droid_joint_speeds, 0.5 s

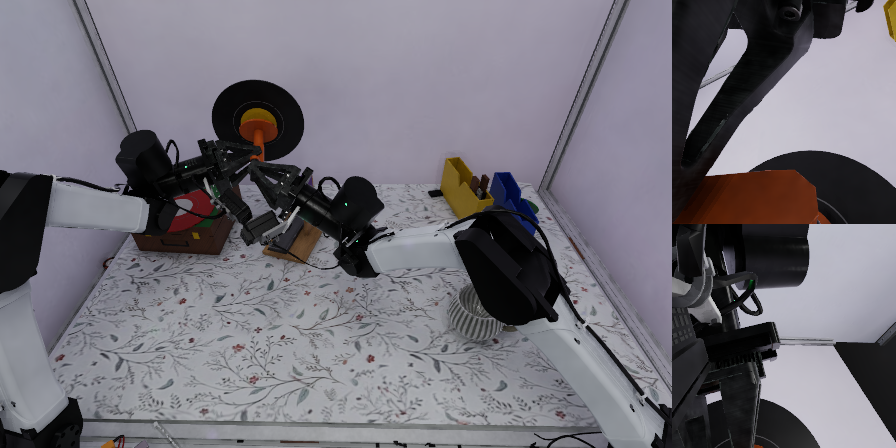R joints 51 143 109 64 -18 -99, 386 156 303, 29 84 47, -42 -33 85, 14. L joints -12 106 64 57 55 106, 447 167 297, 38 -92 13, 46 7 -88, 20. Camera -166 -6 654, 76 3 -65, 3 -100 -2

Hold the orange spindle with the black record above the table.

[0.00, 0.00, 0.00, 0.00, 0.00, -0.01, 0.54, 0.00, 0.00, 0.00, 0.01, 0.00, -0.01, 1.00]
